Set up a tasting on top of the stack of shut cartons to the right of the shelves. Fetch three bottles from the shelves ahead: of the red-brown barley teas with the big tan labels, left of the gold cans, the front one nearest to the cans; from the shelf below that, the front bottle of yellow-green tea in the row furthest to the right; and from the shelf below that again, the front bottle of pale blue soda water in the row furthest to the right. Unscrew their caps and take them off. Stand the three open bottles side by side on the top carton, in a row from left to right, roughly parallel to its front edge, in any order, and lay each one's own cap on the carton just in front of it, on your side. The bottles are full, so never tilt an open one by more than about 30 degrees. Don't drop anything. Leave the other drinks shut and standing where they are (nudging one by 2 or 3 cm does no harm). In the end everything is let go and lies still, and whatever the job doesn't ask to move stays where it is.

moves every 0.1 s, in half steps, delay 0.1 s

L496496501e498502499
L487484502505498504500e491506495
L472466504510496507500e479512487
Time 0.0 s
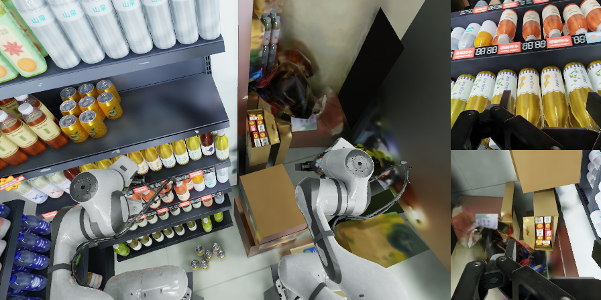C557 R579706368497588548400500494089e572663217 L412707356497588548401502490088e438663208

L451440508517492512500e464522480
L436416509525490514500e446532472
L427396510531488514500e429542467
L419384510538486514500e415550463
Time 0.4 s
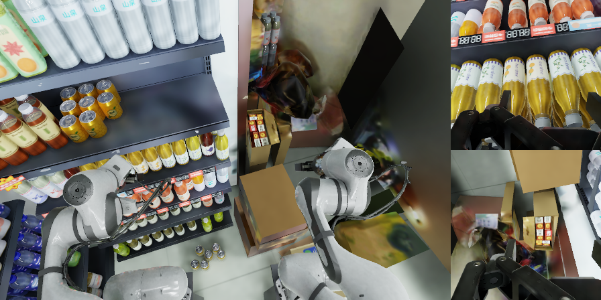C557 R579706368497588548400500494089e572663217 L404700357488584553401495486088e434665206

L412378507542484513500e405558463
L406376506546482513500e398564465
L402378504548482509500e391570472
L400384506548484507500e390572477
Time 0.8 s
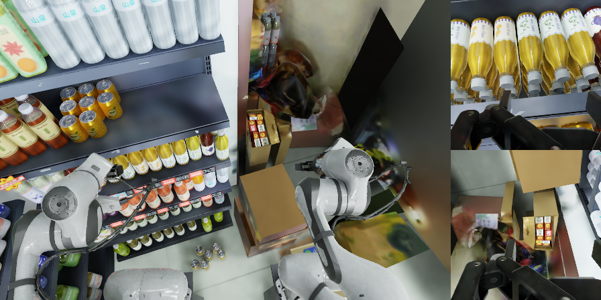C557 R579706368497588548400500494089e572663217 L388683358475570567404489476088e423671202

L400394506549486503500e389574486
L401408506548486501500e391574493
L407422508544488499500e396574498
L415436509543490497500e402572504
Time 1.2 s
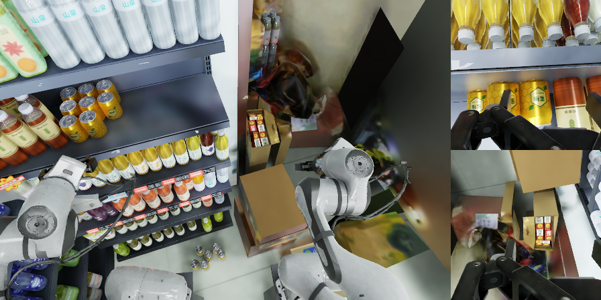C557 R579706368497588548400500494089e572663217 L371669358465553578407491465088e410680200

L427448512539492496500e412566507
L439460512533494496500e423560511
L454468513527496496500e436550511
L472474510520500496500e453538510
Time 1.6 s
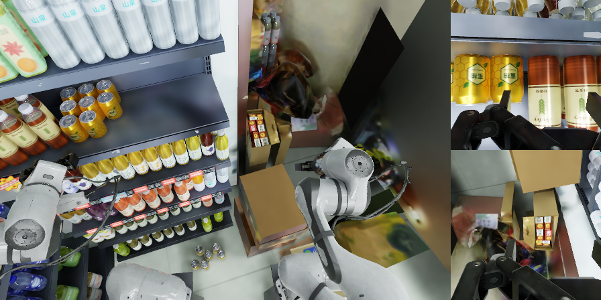C557 R579706368497588548400500494089e572663217 L359663359461540583409496459088e399687200

L485478508514500496500e468526507
L494482506511500497500
L498482506509500499500
L500484506509500499500
